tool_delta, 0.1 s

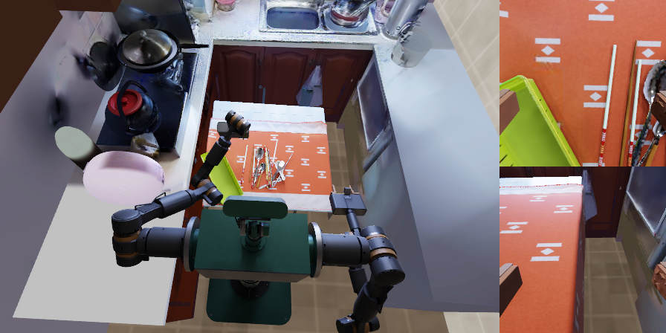R 455 1155 517, 3 34 94, 100 2 -4, 72. L -63 1076 756, 3 95 30, 100 -1 -4, 72. Camera 1243, 1 88 48, 100 -1 0

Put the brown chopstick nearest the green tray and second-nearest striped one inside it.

R498501500500500500500 L475538537500488503499
